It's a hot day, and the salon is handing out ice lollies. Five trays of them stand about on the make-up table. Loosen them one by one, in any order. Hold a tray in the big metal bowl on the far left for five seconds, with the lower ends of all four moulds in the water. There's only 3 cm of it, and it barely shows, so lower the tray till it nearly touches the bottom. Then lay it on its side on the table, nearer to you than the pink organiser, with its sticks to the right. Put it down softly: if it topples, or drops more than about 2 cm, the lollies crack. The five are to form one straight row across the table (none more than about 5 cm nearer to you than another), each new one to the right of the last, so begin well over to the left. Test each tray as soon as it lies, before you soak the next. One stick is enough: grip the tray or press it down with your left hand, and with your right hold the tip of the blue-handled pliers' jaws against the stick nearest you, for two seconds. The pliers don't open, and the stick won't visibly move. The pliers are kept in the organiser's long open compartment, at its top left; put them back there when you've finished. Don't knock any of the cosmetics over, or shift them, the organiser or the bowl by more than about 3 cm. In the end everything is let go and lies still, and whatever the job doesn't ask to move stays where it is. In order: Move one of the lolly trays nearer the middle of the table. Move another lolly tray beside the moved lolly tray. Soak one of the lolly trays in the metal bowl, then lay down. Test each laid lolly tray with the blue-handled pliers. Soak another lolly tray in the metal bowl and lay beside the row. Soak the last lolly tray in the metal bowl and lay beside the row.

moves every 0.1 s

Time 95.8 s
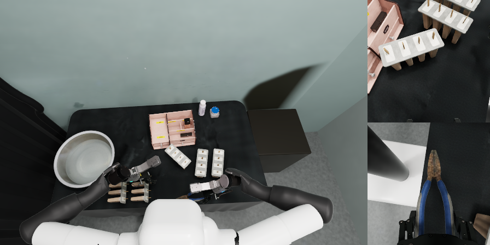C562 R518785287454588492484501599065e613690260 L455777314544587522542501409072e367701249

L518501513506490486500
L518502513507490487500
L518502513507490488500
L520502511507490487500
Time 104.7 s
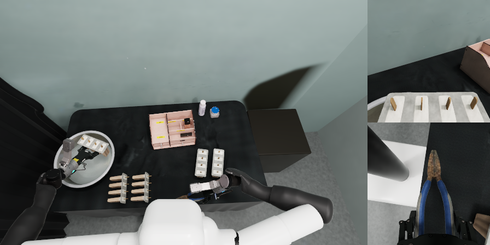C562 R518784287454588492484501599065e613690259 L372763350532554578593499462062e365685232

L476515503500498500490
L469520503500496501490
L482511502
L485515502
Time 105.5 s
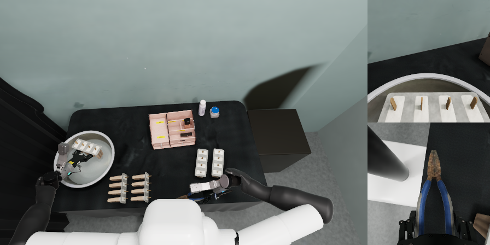C562 R518784287454588492484501599065e613690259 L357780352527555579595500468062e365697239

L493519501e502519503
L495512501e502515501
L497509501
L498509501
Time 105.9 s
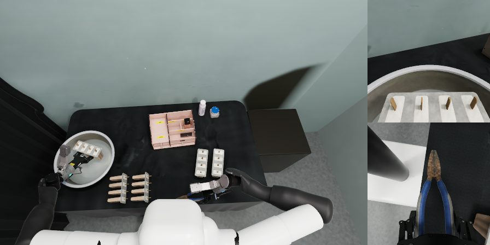C562 R518784287454588492484501599065e613690259 L355786351527555579595499468062e366703240

L500507502
L500505502
L499505501
L499506501
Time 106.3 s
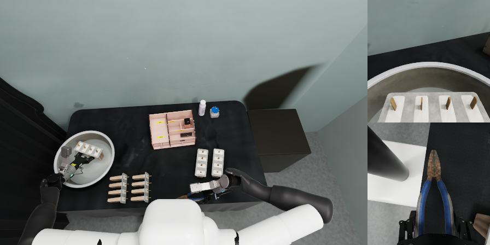C562 R518784287454588492484501599065e613690259 L355788352527555579595499468062e366705241

L499506501
L500503501
hold
hold
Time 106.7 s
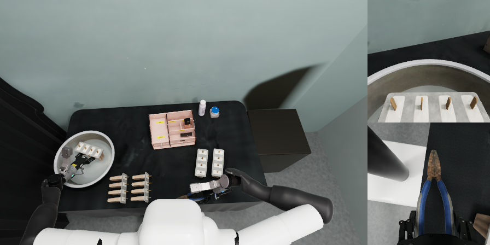C562 R518784287454588492484501599065e613690259 L355790352527555579595500468062e367707242

L499498501
L499498501
hold
hold
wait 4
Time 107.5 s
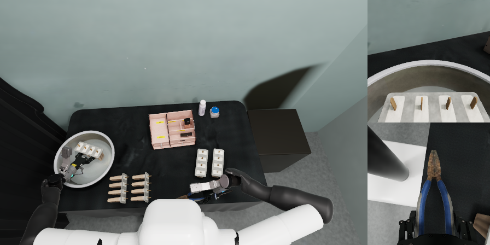C562 R518784287454588492484501599065e613690259 L355790352527555579595500468062e367707242

hold
hold
hold
hold
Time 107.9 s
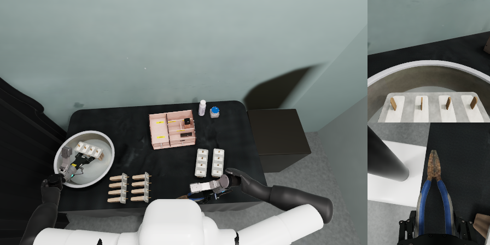C562 R518784287454588492484501599065e613690259 L355790352527555579595500468062e367707242

hold
hold
hold
hold
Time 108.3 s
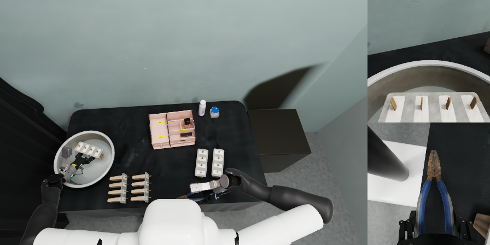C562 R518784287454588492484501599065e613690259 L355790352527555579595500468062e367707242

hold
hold
hold
hold
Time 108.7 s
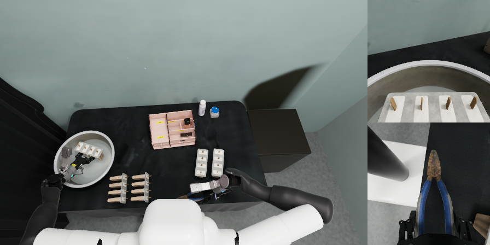C562 R518784287454588492484501599065e613690259 L355790352527555579595500468062e367707242

hold
hold
hold
hold
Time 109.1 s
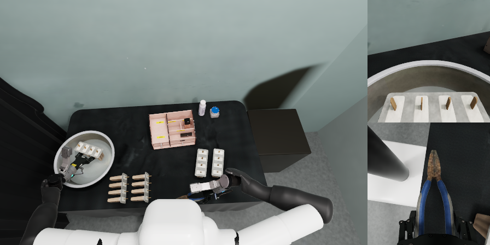C562 R518784287454588492484501599065e613690259 L355790352527555579595500468062e367707242

hold
hold
hold
hold
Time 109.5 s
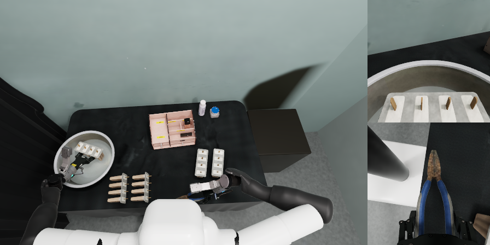C562 R518784287454588492484501599065e613690259 L355790352527555579595500468062e367707242

hold
hold
hold
hold
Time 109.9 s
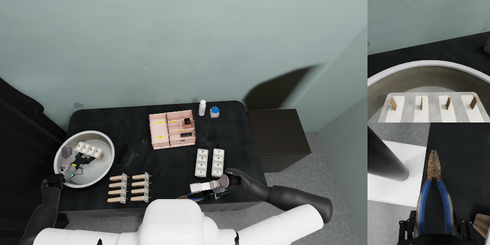C562 R518784287454588492484501599065e613690259 L355790352527555579595500468062e367707242

hold
hold
hold
hold
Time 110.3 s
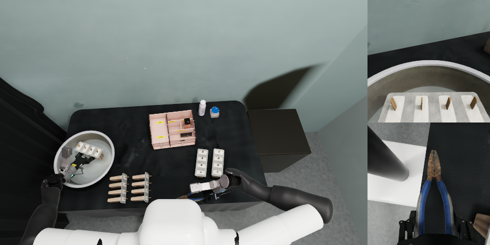C562 R518784287454588492484501599065e613690259 L355790352527555579595500468062e367707242

hold
hold
hold
hold
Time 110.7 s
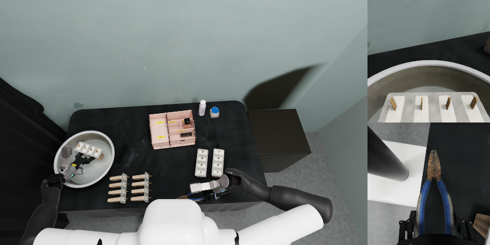C562 R518784287454588492484501599065e613690259 L355790352527555579595500468062e367707242

hold
hold
hold
hold
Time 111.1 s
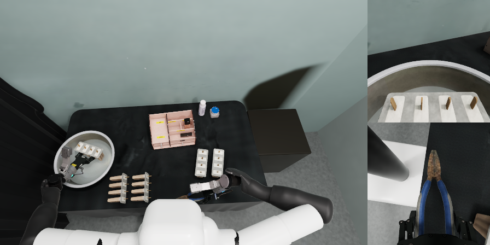C562 R518784287454588492484501599065e613690259 L355790352527555579595500468062e367707242

hold
hold
hold
hold
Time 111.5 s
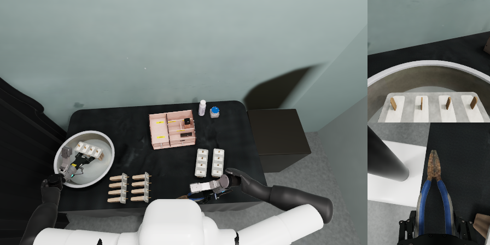C562 R518784287454588492484501599065e613690259 L355790352527555579595500468062e367707242

hold
hold
hold
hold
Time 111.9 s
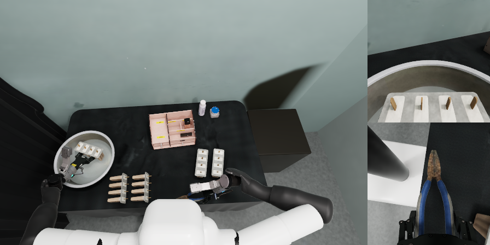C562 R518784287454588492484501599065e613690259 L355790352527555579595500468062e367707242

hold
hold
hold
hold
L501486500
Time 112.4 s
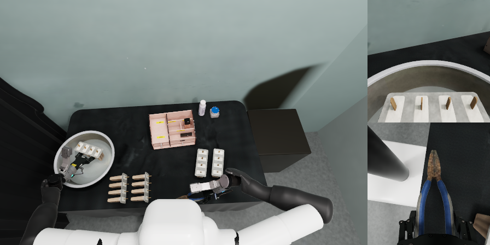C562 R518784287454588492484501599065e613690259 L355789352527555579595499468062e366705241

L501472500
L505458498498502502490
L512452495496505502490
L524449492494510503490
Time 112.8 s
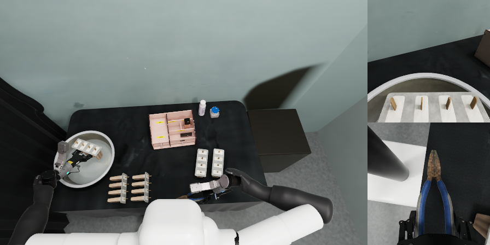C562 R518784287454588492484501599065e613690259 L359774350530559575593499464062e365694237

L530451488491512505490
L532463489492511505490
L531474490494510504490
L531482488494510504490
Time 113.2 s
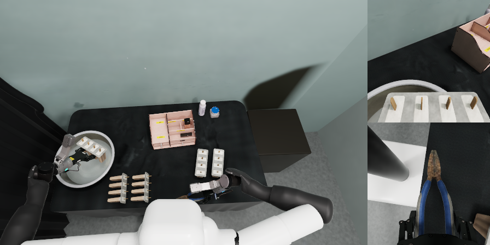C562 R518784287454588492484501599065e613690259 L372762344536570562586500450062e365684232

L519487493496506503490
L520492493496506503490
L528496488495507504490
L536494487495509504490
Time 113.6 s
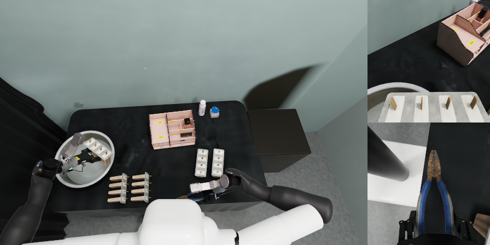C562 R518784287454588492484501599065e613690259 L382759340539576553581500441062e365681230

L522495491496506503490
L522497492497506503490
L527499489496507505490
L535499486495509504490
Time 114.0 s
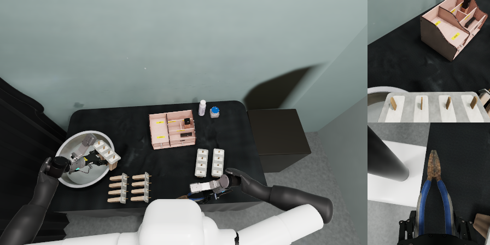C562 R518784287454588492484501599065e613690259 L391759336539580545576500435062e366680229

L522498491497506503490
L523498492497505503490
L529499489496507505490
L537499487495509505490
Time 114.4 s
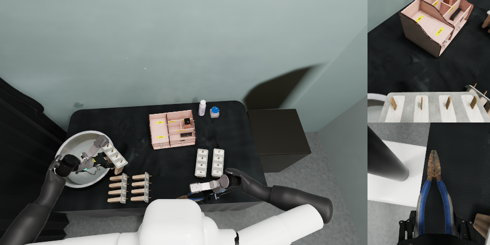C562 R518784287454588492484501599065e613690259 L403759330537586535568500427062e365681230

L524499492497506503490
L525498492498506503490
L528500488496507505490
L538499486496509505490
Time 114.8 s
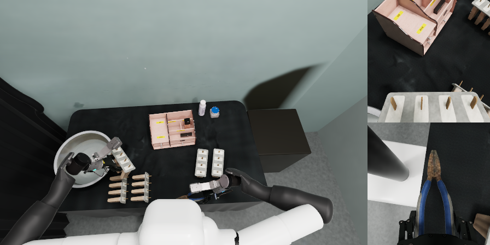C562 R518784287454588492484501599065e613690259 L414759325535590527561500421062e365685233

L524498493498506503490
L525498492498506503490
L528500489497507506490
L539499486497510505490
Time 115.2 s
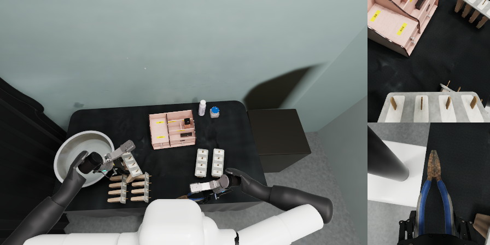C562 R518784287454588492484501599065e613690259 L425759320530593519553500415062e365692238

L525498492498506503490
L525498492498506503490
L528500489498507506490
L539499486497510505490
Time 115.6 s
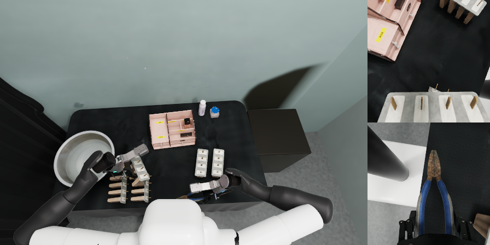C562 R518784287454588492484501599065e613690259 L435759316526596513545500411062e366698246

L526499492498506503490
L523501493499506505490
L525503491499508508490
L532504486498510510490e518440547
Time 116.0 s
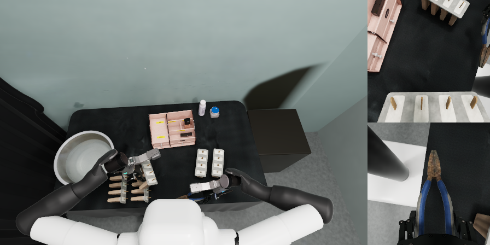C562 R518784287454588492484501599065e613690259 L447760311524597507537498407062e369691257

L521502491499508509490e517451536
L517508492500508511490e522460538
L519514493500509511490
L524518488498511510490
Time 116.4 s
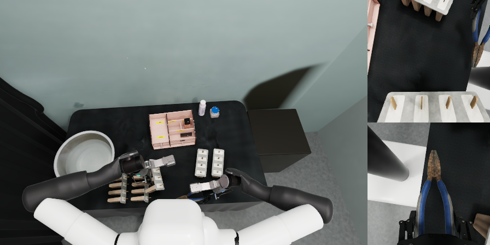C562 R518784287454588492484501599065e613690259 L456764307512599504526500403062e378678273

L522524489498510509490
L518529492499509509490
L515530491498509508490
L513531491498509508490e536500532
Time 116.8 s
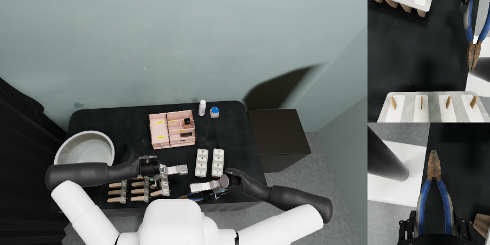C562 R518784287454588492484501599065e613690259 L464775304502600501513501401062e391678288

L513533493499508508490e539501530
L509529494499507507490
L505526495499505505490
L500524497500503504490e522500512
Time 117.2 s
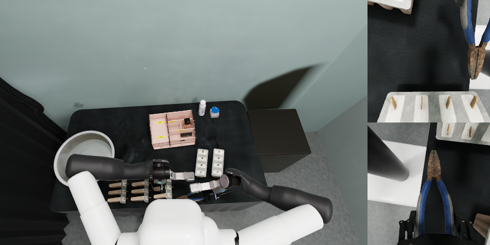C562 R518784287454588492484501599065e613690259 L469786302495600500505500400062e403679297

L499521497500502503490e521494510
L496513500500502503490
L496511501
L496510501e512491503
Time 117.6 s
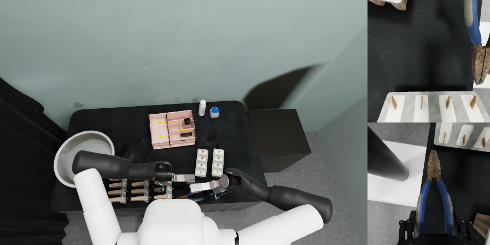C562 R518784287454588492484501599065e613690259 L469792301493600500504500400062e409678299

L495510499e513488503
L493507502
L494507501
L496508500
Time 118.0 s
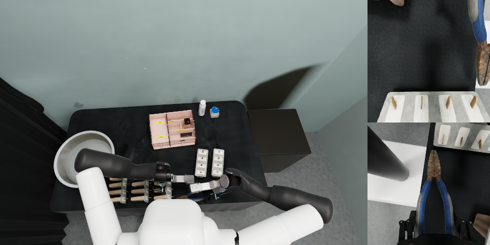C562 R518784287454588492484501599065e613690259 L468794301493600500504500400062e412676300

L496509500e507497502
L497505500e507495502
L496501501
L497500502
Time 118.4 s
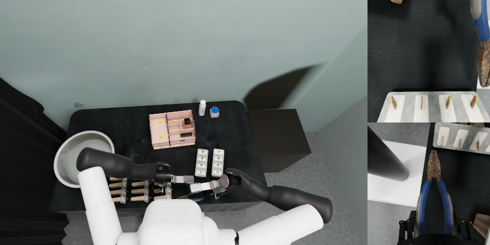C562 R518784287454588492484501599065e613690259 L467796301493600500504500400062e413676300

L497501501
L497501501
hold
L499503500
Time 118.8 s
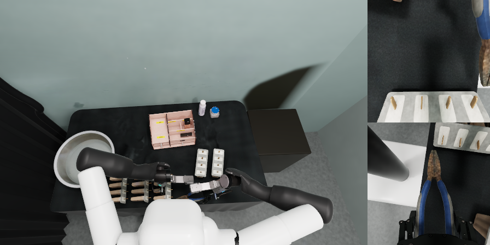C562 R518784287454588492484501599065e613690259 L467796301492600500503500400062e413676300

L500505500
L501507499
L501508499
L500506499
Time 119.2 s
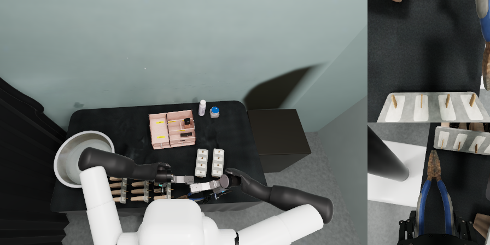C562 R518784287454588492484501599065e613690259 L467798301492600500503501400062e414677301

L499505499
L500505499
L500505499
L499505499
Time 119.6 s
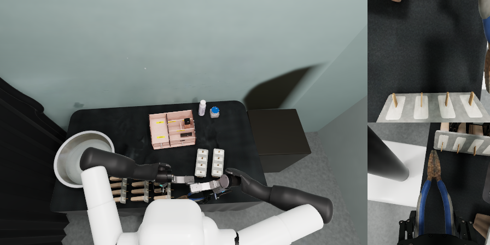C562 R518784287454588492484501599065e613690259 L468799301492600500503501400062e415678301

L499504499
L499505499
L500500500
hold
L500500500
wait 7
R495501504 L500501500
R491502507
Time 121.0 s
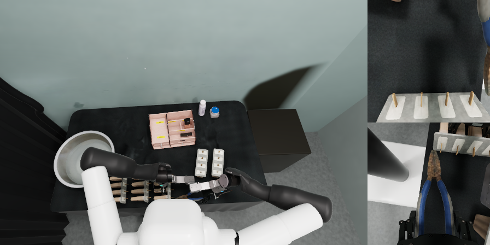C562 R518784288454588492484501599065e613690260 L468800301492600500503500400062e415679302

R489503508
R491503507
R493503506
R495502504
